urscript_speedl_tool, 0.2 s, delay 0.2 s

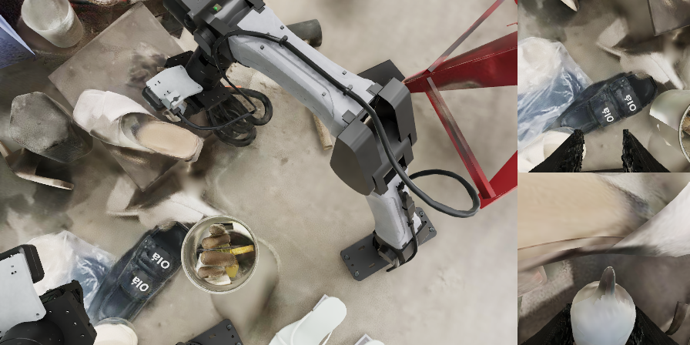R -144 624 225, -55 76 -35, -67 -15 72, 36. L -248 483 -75, -16 91 39, 92 -1 39, 28. Camera 782, 0 99 17, 100 0 0

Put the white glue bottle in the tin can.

speedl(in_tool([0.018, -0.134, -0.104, 0.05, -0.31, 0.13]), a=5) # right
rq_move(255) # right
speedl(in_tool([0.000, 0.000, 0.000, 0.00, 0.00, 0.00]), a=5) # left
rq_move(178) # left
